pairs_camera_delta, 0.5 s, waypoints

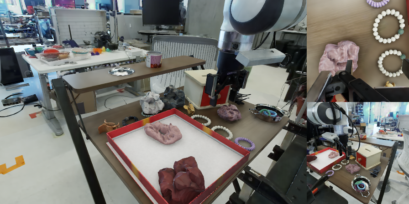R 223 2 573, -1 90 44, -90 19 -40, 80. Camera 336, 4 -89 -46

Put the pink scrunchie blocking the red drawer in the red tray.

position x=+63 y=+1 z=+30 rotation rx=+0.7 ry=+4.6 rz=+4.6 grip=+9
